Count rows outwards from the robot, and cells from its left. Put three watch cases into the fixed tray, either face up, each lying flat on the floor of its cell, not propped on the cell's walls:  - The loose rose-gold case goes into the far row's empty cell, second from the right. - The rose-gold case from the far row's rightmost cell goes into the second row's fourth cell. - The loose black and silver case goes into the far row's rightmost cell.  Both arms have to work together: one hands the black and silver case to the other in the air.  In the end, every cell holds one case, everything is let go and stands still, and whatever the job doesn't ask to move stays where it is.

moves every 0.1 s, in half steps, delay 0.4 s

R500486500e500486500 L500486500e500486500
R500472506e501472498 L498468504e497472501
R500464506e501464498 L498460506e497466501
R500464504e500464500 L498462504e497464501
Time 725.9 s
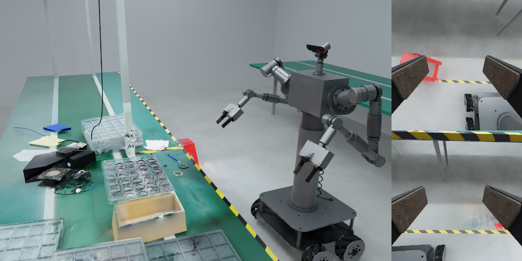C520 R539706830429564472463499593078e676678883 L622702625447582479463500593078e730695662 E500530

R498464504e500464500 L498462504e497464501
R498464504e500464500 L497462503e497464501
R501464503e500464500 L497462503e497464501
R501464503e501464498 L498462504e497464501
R498464504e501464498 L499462502e500464500
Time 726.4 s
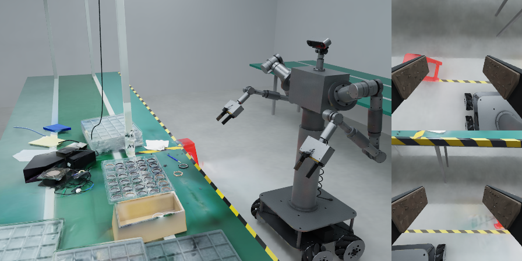C520 R539699830429564472463500593078e676672883 L622695625447582479463500593078e730689662 E500530

R498464504e500464500 L499462502e498464499
R500464504e500464500 L498462504e497466501
R500464504e502464501 L498462504e497466501
R500464504e500464500 L497462503e497464501
R499464502e501464498 L497462503e497464501
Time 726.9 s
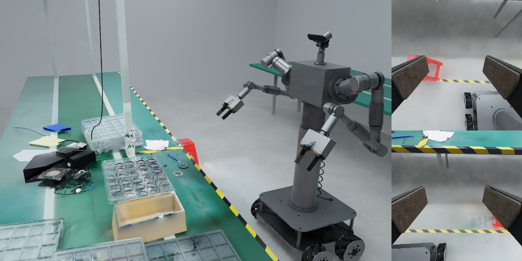C520 R539690830429564472463500593078e676663883 L622686625447582479463500593078e730680662 E500530

R499464502e501464498 L498462504e499464502
R500464504e500464500 L499462502e499466502
R500464504e502464501 L499462502e498466499
R498476504e500476500 L498474504e498476499
R498490504e500490500 L498488504e499490502
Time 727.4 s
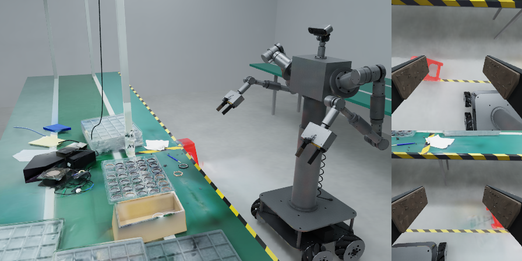C520 R539682830429564472463500593078e676654883 L622677625447582479463500593078e730672662 E500530

Re503496499 L498496504e499498502
Re503496499 L497496503e499498502
Re503496499 L497498503e499498502
Re503496499 L498496504e501496503
L499496502
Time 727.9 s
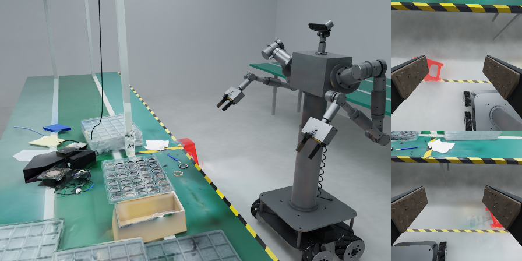C520 R539676830429564472463499593078e676649882 L622672625447582479463500593078e730666662 E500530

L498496504
L498498504
L498498504
L499496502
L497496501
L497498503
L498498504
L498496504
L498496504
L498496504
L498498504
L497498503
L499496502
L499496502
L498496504
L498496504
L498498504
L497498503
L498496504
L498496504
hold
L497498501
L499496502
L498496504
L498498504 B504502498
L498498504 B509504497
L498496504 B514505497
L498496504 B517507497
L497496503 B517507497
L497498503 B517508497
L499498502 B517508497
L499496502 B517508497
L498496504 B518508497
L498496504 B518507497
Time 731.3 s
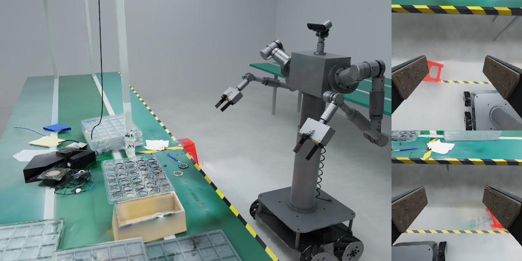C520 R536676827429564472463499593078e673649879 L618672622447582479463500593078e726666658 E500530

L499498504 B518507496
L497498503 B517507496
L499496504 B517508497
L499496504 B517508497
L499496504 B517508497
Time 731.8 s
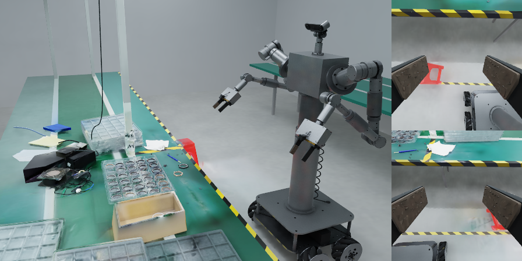C520 R532676824428564473464499593078e670649875 L612672618446582479464500593078e721666654 E500530

L499496502 B517508496
B517508496
L499498504 B517508497
L497498503 B517507497
L497496503 B517507497
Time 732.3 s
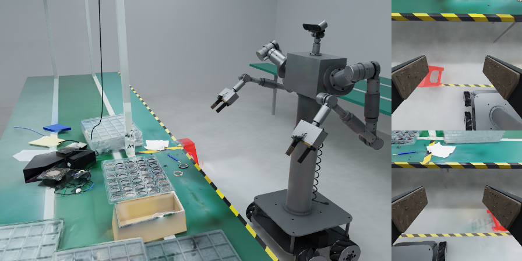C520 R528676821428564474465499594078e666649871 L607672614446582480465500594078e716666649 E500530

L499496504 B518507496
L499496504 B518508496
B518508497
B517508497
B517508497
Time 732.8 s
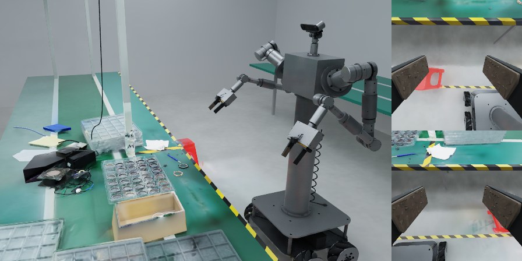C520 R525676818428564474466499594078e663649867 L601672611446582480466500594078e710666644 E500530

B517508497
B517508496
B517508496
B517507497
B517507497
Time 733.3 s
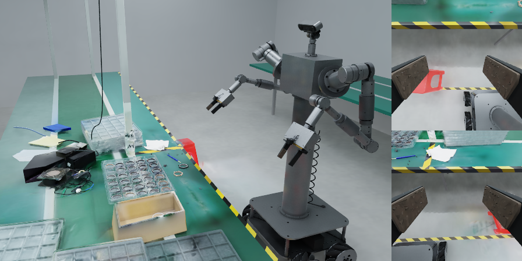C520 R521676815428564475466499594078e659649862 L595672607446582481466500594078e705666640 E500530

B517507497
B517508497
B518508496
B518508496
B518508497
